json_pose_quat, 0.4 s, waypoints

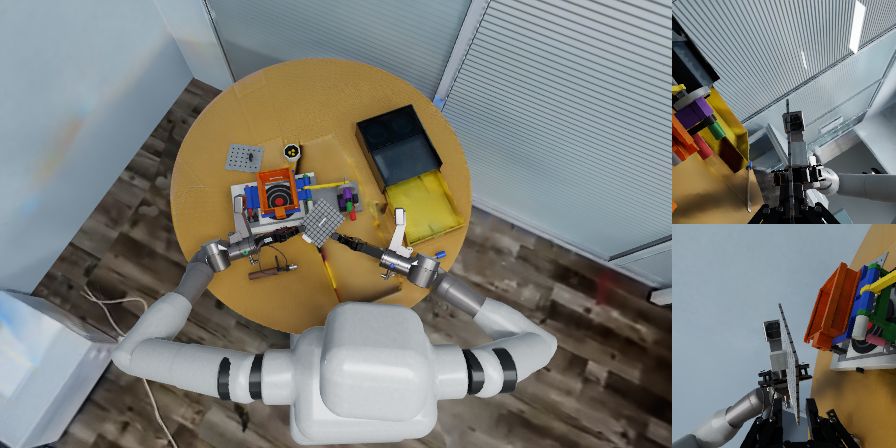R 350 43 165, 39 92 4, 35 -11 -93, 22. L 375 136 168, 23 -96 18, -50 4 87, 3. Camera 38 52 1227, 31 -1 -95, -2 -100 0
{"right": {"position": [0.350, 0.043, 0.165], "rotation": [0.668, -0.693, 0.008, -0.271], "gripper": 0.022}, "left": {"position": [0.375, 0.136, 0.168], "rotation": [0.717, 0.636, -0.082, 0.274], "gripper": 0.003}}

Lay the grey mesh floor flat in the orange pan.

{"right": {"position": [0.350, 0.044, 0.165]}, "left": {"position": [0.385, 0.130, 0.171], "rotation": [0.734, 0.628, -0.035, 0.257], "gripper": 0.000}}
